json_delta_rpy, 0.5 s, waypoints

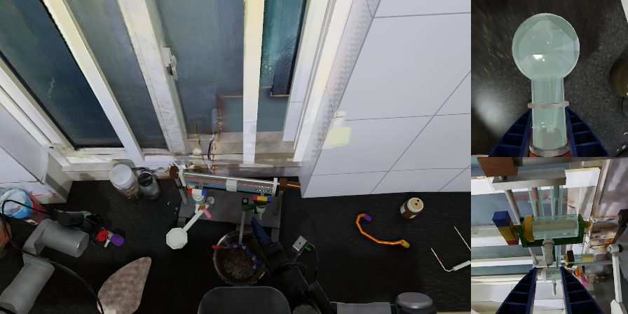R 374 -63 241, 90 44 1, 0 4 -100, 26. L 404 451 88, 34 4 -94, 84 -46 29, 34. Camera 45 -24 1316, 45 1 -89, -1 -100 -2

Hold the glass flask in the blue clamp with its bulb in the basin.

{"right": {"position": {"x": -0.2, "y": 0.2, "z": -0.2}, "grip": 0.27}, "left": {"position": {"x": 2.9, "y": 1.3, "z": 17.8}, "rotation": {"roll": 0.3, "pitch": -0.6, "yaw": 0.0}, "grip": 0.00}}
